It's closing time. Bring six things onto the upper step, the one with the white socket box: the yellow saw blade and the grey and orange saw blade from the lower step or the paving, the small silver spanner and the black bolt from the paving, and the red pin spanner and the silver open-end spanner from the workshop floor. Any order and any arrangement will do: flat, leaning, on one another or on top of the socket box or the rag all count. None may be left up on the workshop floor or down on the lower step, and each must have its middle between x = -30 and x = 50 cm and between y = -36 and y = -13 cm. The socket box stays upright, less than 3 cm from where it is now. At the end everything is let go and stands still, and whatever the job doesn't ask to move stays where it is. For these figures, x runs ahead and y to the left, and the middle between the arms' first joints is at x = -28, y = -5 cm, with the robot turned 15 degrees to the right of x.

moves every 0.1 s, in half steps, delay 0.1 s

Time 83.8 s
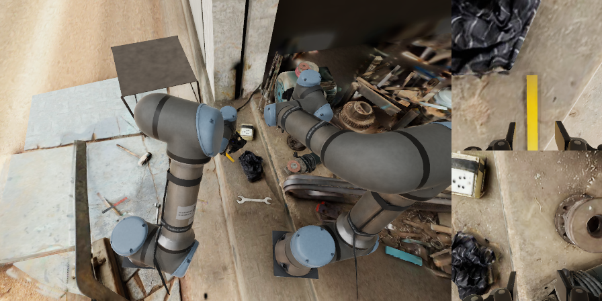C560 R578723404500600500600500507045 L509769402500600499426499433043

L502478504
L502486502
L502490502
L502494502
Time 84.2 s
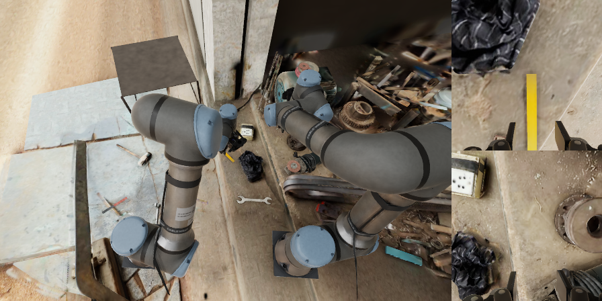C560 R578723404500600500600500507045 L509767402500600499426499433043

L502494502
L500496502
hold
hold
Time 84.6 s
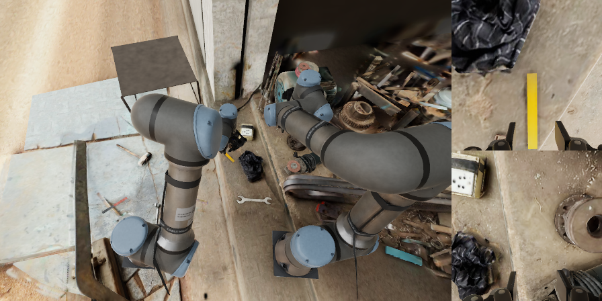C560 R578723404500600500600500507045 L509766403500600499426500433043

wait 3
L492502503
L469508514500494500500
L435518526500486500500
L388530540500476500500
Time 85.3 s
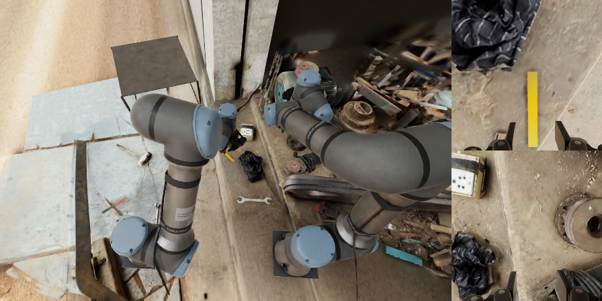C560 R578723404500600500600500507045 L508766404500600500427500432043

L339544550500466500500
L291556554500456500500
L246564551500446500500
L293552536498456500500
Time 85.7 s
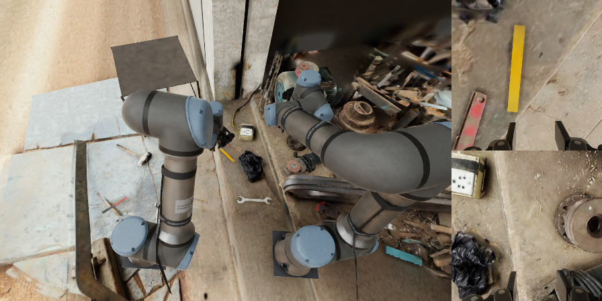C560 R578723404500600500600500507045 L487771411500600500438501422043

L265558525498450500500
L237562506498444500500
L286552500498454500500
L252558480498446500500
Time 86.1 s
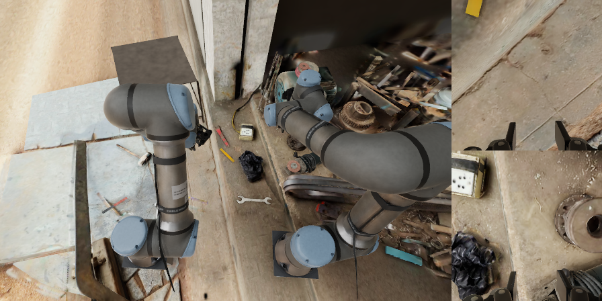C560 R578723404500600500600500507045 L458778414500600500456500410043

L224562455498438500500
L277550457500450500500
L250556432500442500500
L236558403500434500500
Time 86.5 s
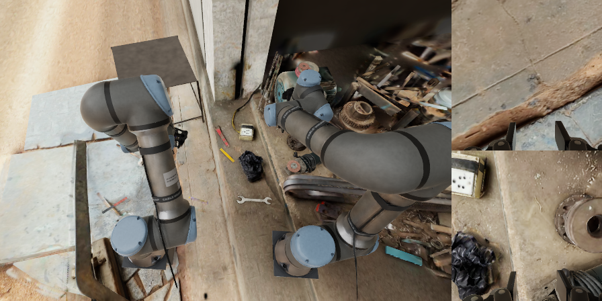C560 R578723404500600500600500507045 L429784410500600500478500403043

L288548415498446500500
L272550385498440500500
L269550357498434500500
L318540379498448500500
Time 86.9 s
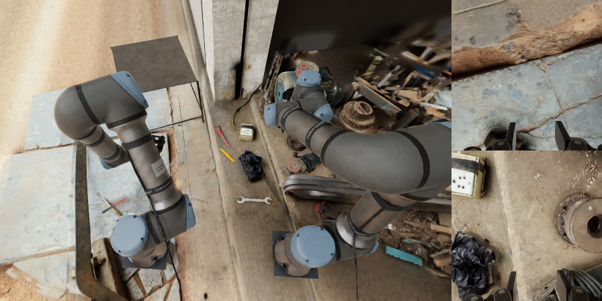C560 R578723404500600500600500507045 L400790399500600500503500400043

L313542354500442500500
L320542333500438498500
L319542309500432498500
L364534343500446498500
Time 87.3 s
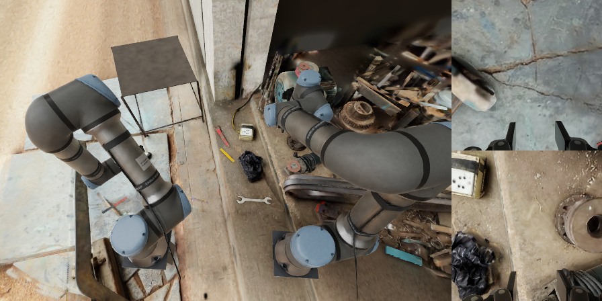C560 R578723404500600500600500507045 L377794381500600500528500404043

L377532336500444498500
L393528336500446500500
L403526331500446500500
L417524333500448500500
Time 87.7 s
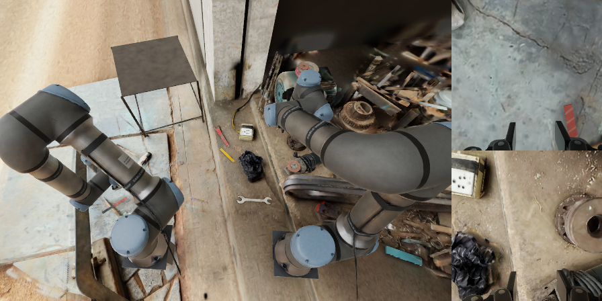C560 R578723404500600500600500507045 L361798362500600500549501413043

L433520349500452498500
L452516375500462498500
L468512407500472498500
L483510440500482498500
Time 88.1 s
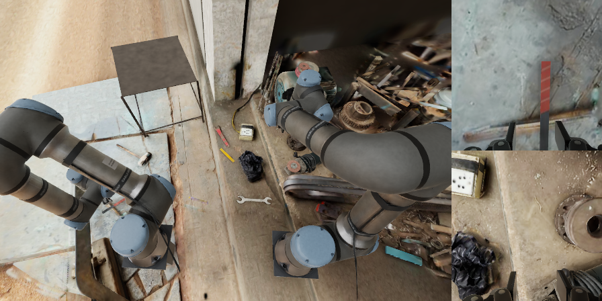C560 R578723404500600500600500507045 L353800344500600500565501424043

L494508465500490498500
L500506482
L503504492
L503504496
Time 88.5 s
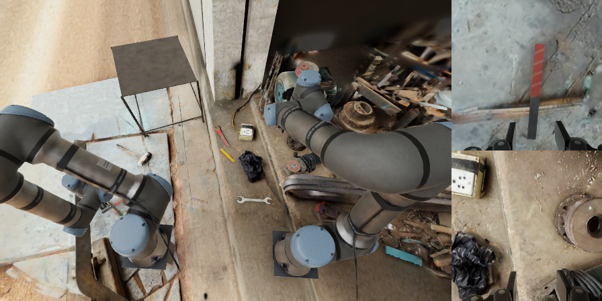C560 R578723404500600500600500507045 L352800340500600500568500427043

L504504498
L504504498
hold
hold
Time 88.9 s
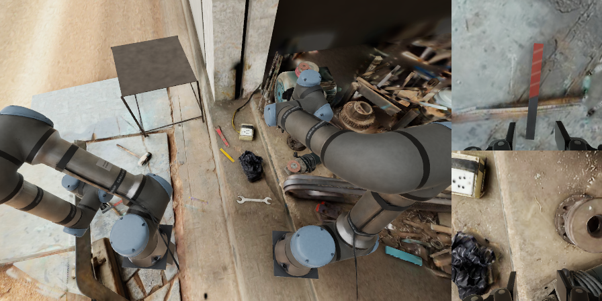C560 R578723404500600500600500507045 L352801340500600500568500427043

hold
hold
hold
L502508504500502502484
L507516507500504502484
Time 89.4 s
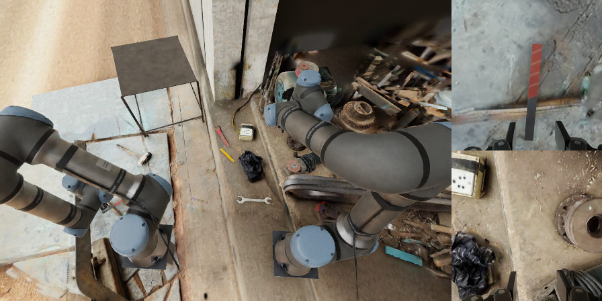C560 R578723404500600500600500507045 L352801340500600500568500427043

L509526511500506500484
L512530513500508500490
L509526511500508500492
L509526509500508500500
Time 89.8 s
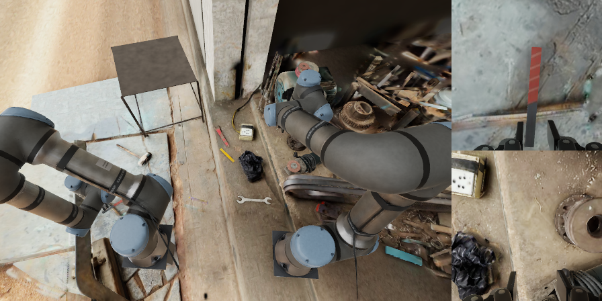C560 R578723404500600500600500507045 L354804341500600500566500425027

L509526509500508500500
L509524509500506500500
L509524509500506500500
L507522509500506500500
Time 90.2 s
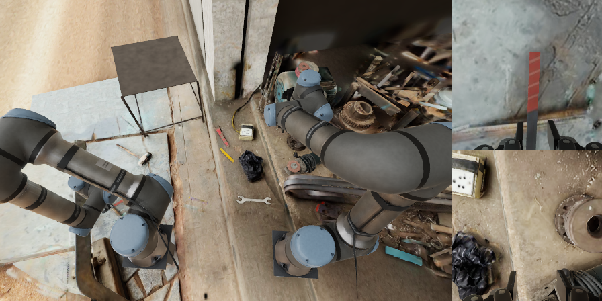C560 R578723404500600500600500507045 L355807342500600500564500423027

L507522509500506500500
L507520507
L505518507500504502500
L505516505
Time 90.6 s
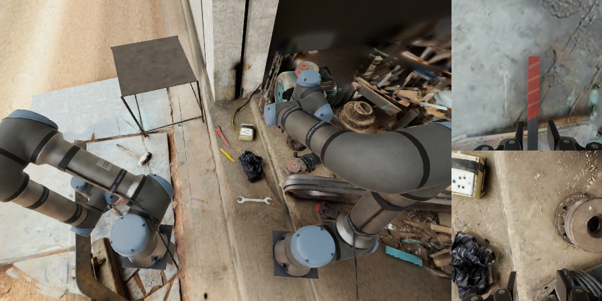C560 R578723404500600500600500507045 L356809343501600500562500422027

L503516506500504502500
L502514504
L502514504
L502512502
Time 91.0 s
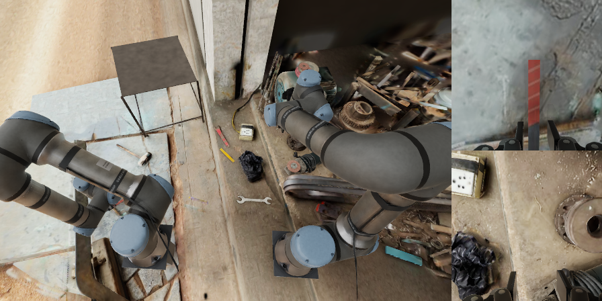C560 R578723404500600500600500507045 L356811343500600500561500421027

L500510502
L500510502
L498510502
L498510502
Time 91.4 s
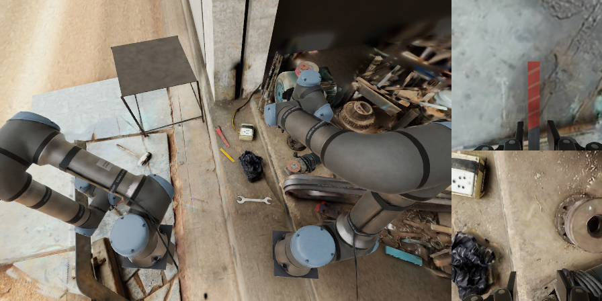C560 R578723404500600500600500507045 L357812343500600500561500421027

L498508500
L498508500
L500508500
L500508500
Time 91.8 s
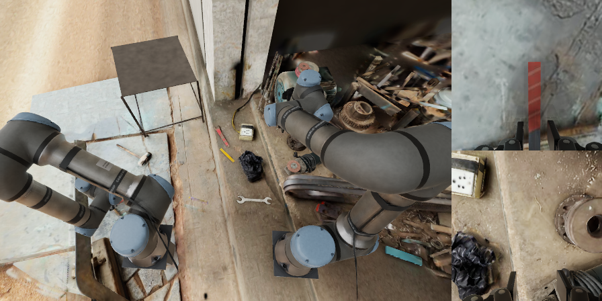C560 R578723404500600500600500507045 L357814344500600500561500421027

L498506500
L498506500
L498506500
L498508500
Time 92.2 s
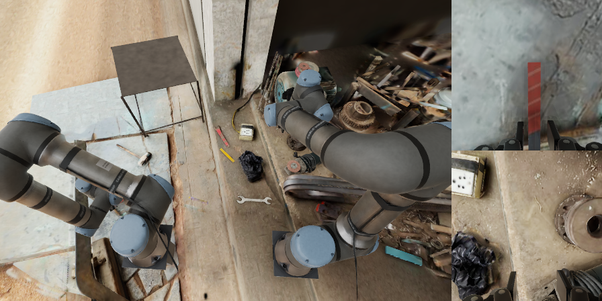C560 R578723404500600500600500507045 L357814344500600500561500421027

L498508500
L498506500
L498504500
hold
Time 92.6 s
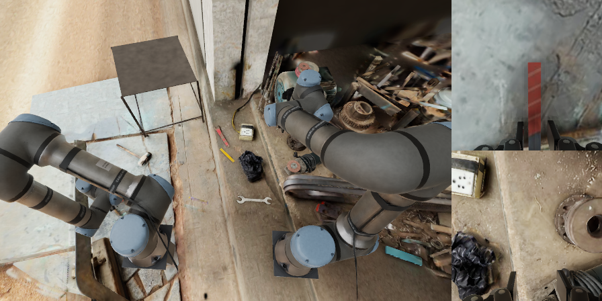C560 R578723404500600500600500507045 L357815344500600500561500421027

hold
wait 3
L500500500500502500472
L500500500500502500472
L500500500500502500472
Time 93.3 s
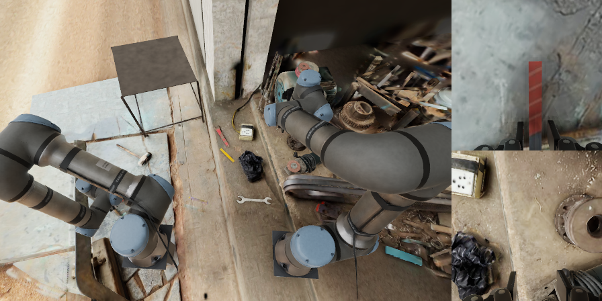C560 R578723404500600500600500507045 L356815344500600500561501421027

hold
L500500500500500498481
L500500500500500498487
L502500500500500498487
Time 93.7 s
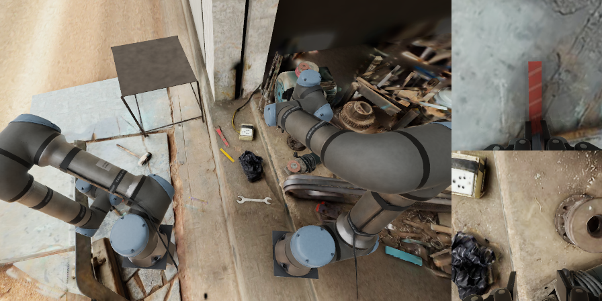C560 R578723404500600500600500507045 L356815344500600500560500420012

L502500500500500500488
hold
hold
hold
hold
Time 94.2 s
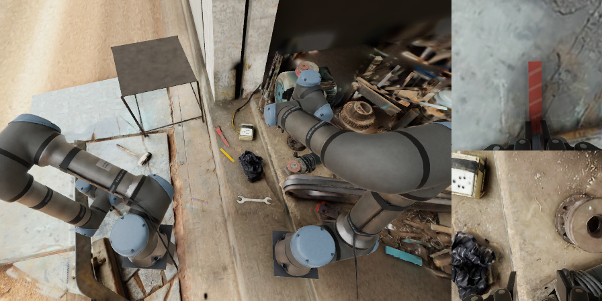C560 R578723404500600500600500507045 L356815344500600500560500420012

L502490500
L502480500
L500470500
L498462502
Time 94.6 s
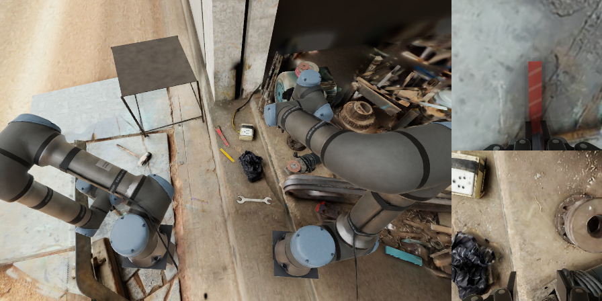C560 R578723404500600500600500507045 L357814343500600500560500420012

L496460502
L496460500
L496470500
L496478500
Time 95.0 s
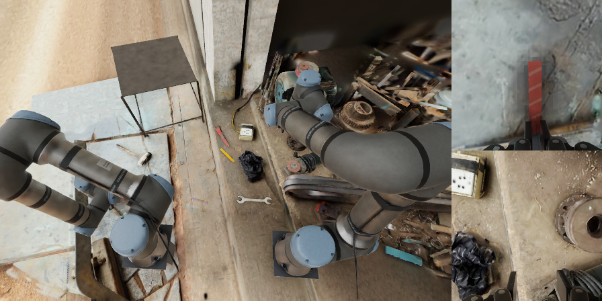C560 R578723404500600500600500507045 L357810344500600500560500420012

L498486500
L498492500
L498496500
L496496500
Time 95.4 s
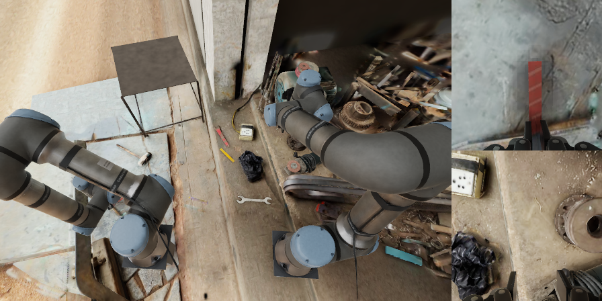C560 R578723404500600500600500507045 L357809344500600500560500420012

L496498500
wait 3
L507498505498504498490
L526492517492518497490
L556480533483540494490
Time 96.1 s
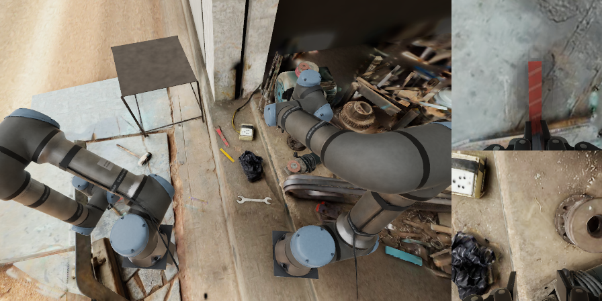C560 R578723404500600500600500507045 L357808344500600500560500420012

L591466551473564493490
L623450564463588492490
L649432566455606491490
L667418562449620494490
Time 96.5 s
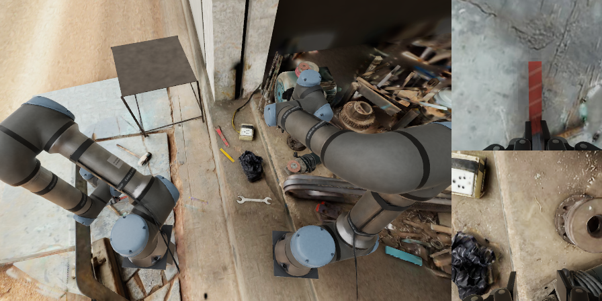C560 R578723404500600500600500507045 L368804350502599488535488407012

L672406553447626494490
L669400544447626496490
L653400532450618500490
L629410520458602501490
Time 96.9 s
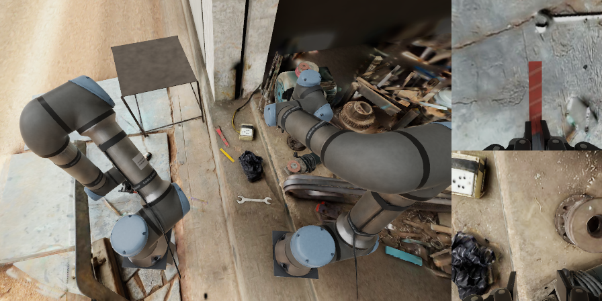C560 R578723404500600500600500507045 L388793357492594468484467407012

L596430512468578502490
L563454506478550501490
L537474504486530502490
L520486500492516501490
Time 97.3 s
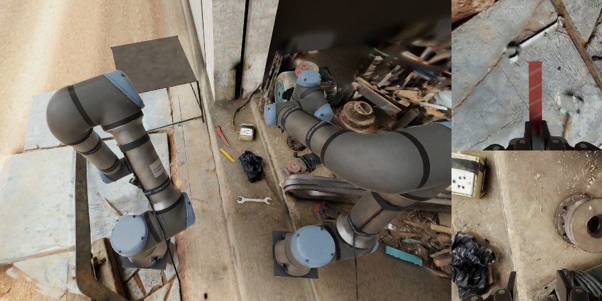C560 R578723404500600500600500507045 L399785358480589460458455421012

L510494501496508500490
L506498499
L502498500
hold
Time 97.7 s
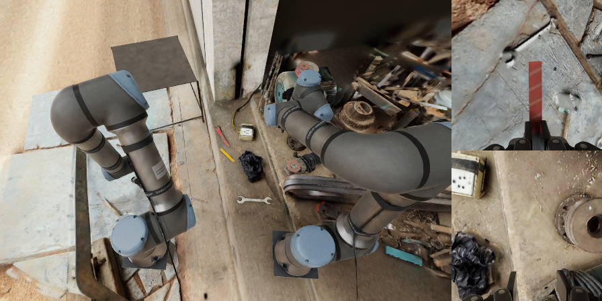C560 R578723404500600500600500507045 L401784358479589459456454423012

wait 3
L509500509502500500490
L539498536508506499490
L587494572516516496490
L648488609523528491490
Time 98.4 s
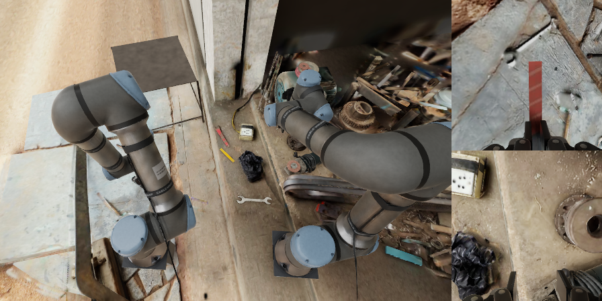C560 R578723404500600500600500507045 L403784361478589461454455423012

L718480634531538486490
L689482610527532489490
L741472607528538482490
L790464593530544478490
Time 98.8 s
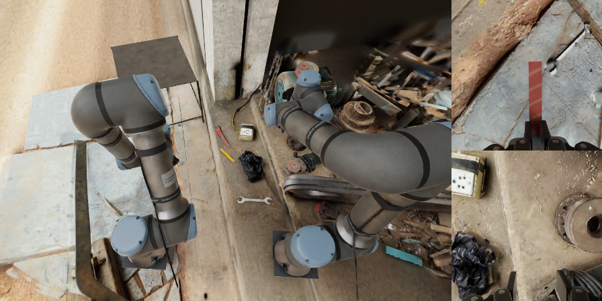C560 R578723404500600500600500507045 L425782375478594475442466426012

L740468569524536481490
L788458551525542475490
L717468528518532480490
L759458509517536476490
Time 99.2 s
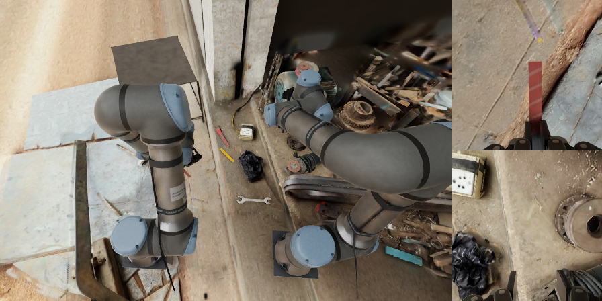C560 R578723404500600500600500507045 L457777384483598488428480434012

L786450485517540472490
L733458479513532478490
L741454460511534476490
L717458449509530477490
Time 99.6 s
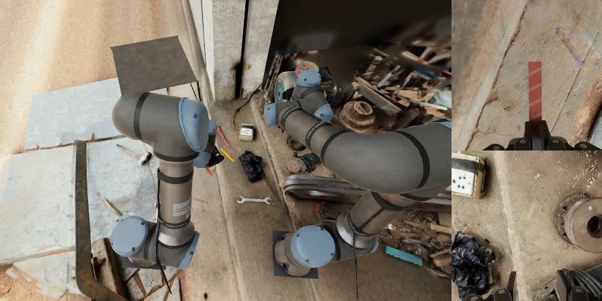C560 R578723404500600500600500507045 L487772383492600497417491445012

L679464450506526481490
L628474460504518485490
L577484474503512492490
L542492485501506496490
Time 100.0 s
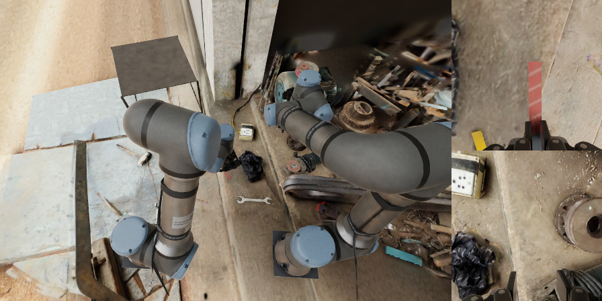C560 R578723404500600500600500507045 L507768378499600500412499453012

L521496493
L510498499
L506498499
hold
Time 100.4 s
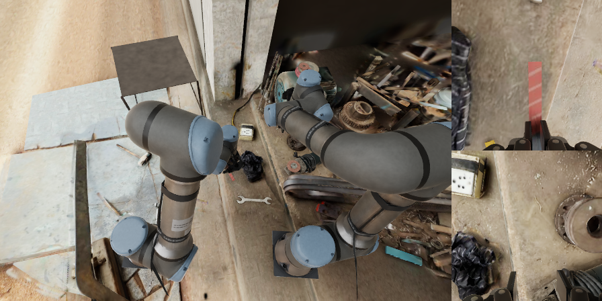C560 R578723404500600500600500507045 L510768377500600500411500455012

hold
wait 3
L498510502
L498520502
L498530502
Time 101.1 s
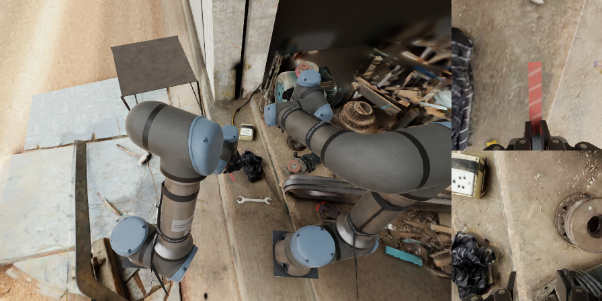C560 R578723404500600500600500507045 L510768377500600500411500455012

L498540500
L498542500
L498542500
L498538500
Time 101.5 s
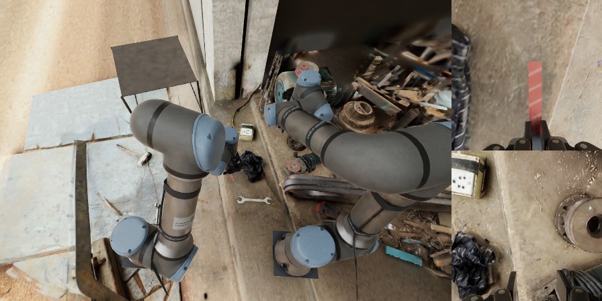C560 R578723404500600500600500507045 L510772377500600500411500454012

L498534498
L498530498
L498528498
L498522498498500500515
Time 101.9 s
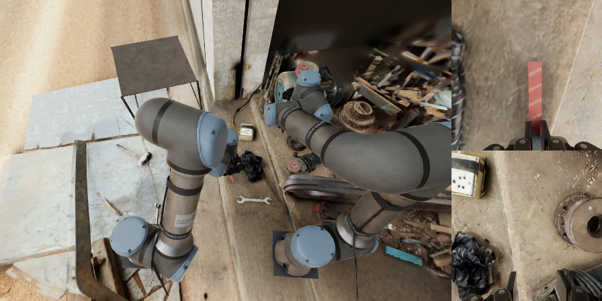C560 R578723404500600500600500507045 L510776377500600500411500454012

L498516498498500500515
L498512498498500500515
L498508498500500500515
L498506498500500500513
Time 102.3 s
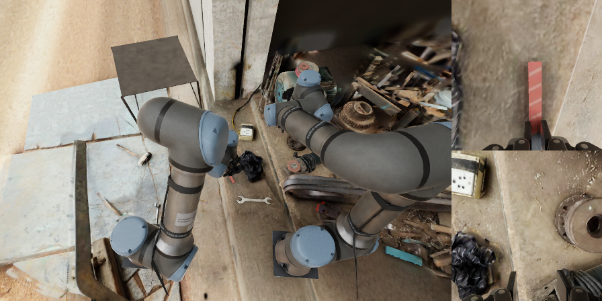C560 R578723404500600500600500507045 L510777377500600500411500454027

L498504498
L498504498
L500502498
hold
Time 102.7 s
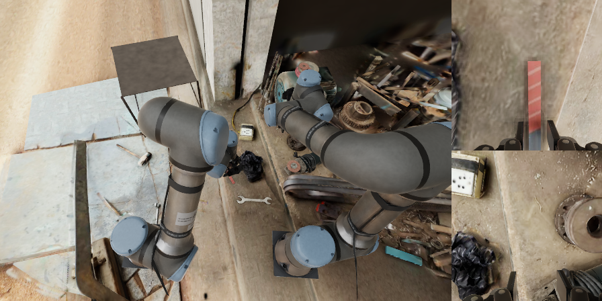C560 R578723404500600500600500507045 L510778377500600500411500454026

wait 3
L500490500
L500482500
L494474499500500500517
L490468499500500500517
L488472497500500500517
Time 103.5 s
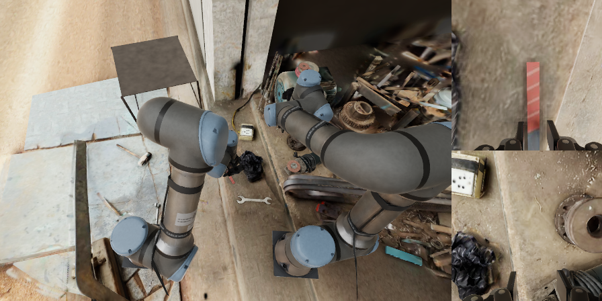C560 R578723404500600500600500507045 L510776377500600500411500454026

L486478500500500500517
L488484499500500500509
L488488499
L490490499
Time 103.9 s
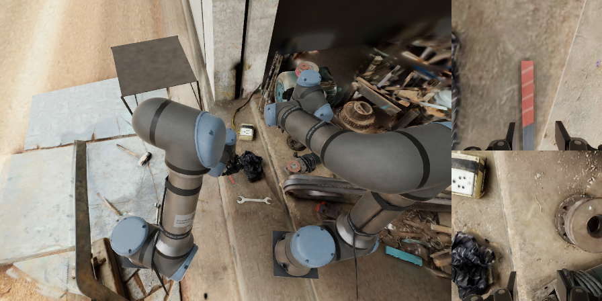C560 R578723404500600500600500507045 L508774377500600499411500454043

L490492501
L492492501
L494494501
L494494501
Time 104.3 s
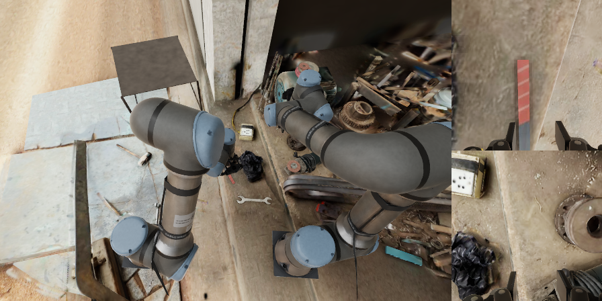C560 R578723404500600500600500507045 L507773376500600499411500454043

L494494501
L492494501
L492494501
L492494501
